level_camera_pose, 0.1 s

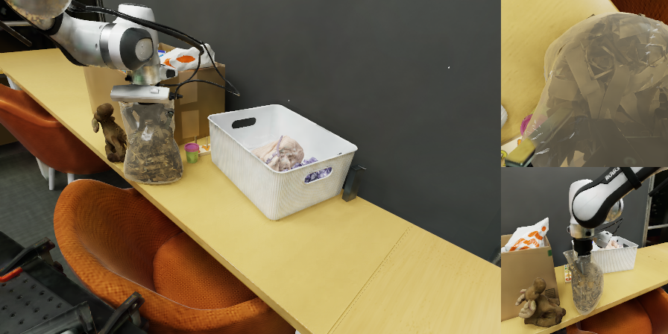R -261 422 808, 0 100 2, -100 0 -6, 40. Camera 544, 4 53 85, 100 -7 0
R435606452500600502400500494040

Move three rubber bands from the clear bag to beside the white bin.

R435605451500600500400500497042
